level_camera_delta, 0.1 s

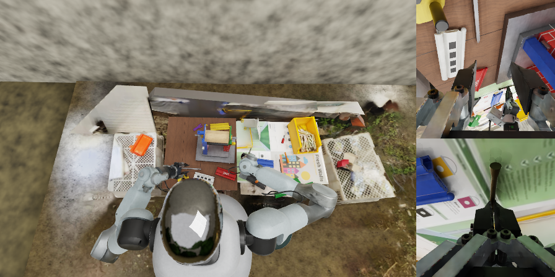R 257 1327 346, 19 88 43, -92 0 40, 3. L -120 1225 239, 56 78 28, 8 -39 92, 34. Camera 1337, 0 94 33, 100 0 0

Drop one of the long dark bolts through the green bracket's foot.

R498462504498503505497 L500500500500500500501
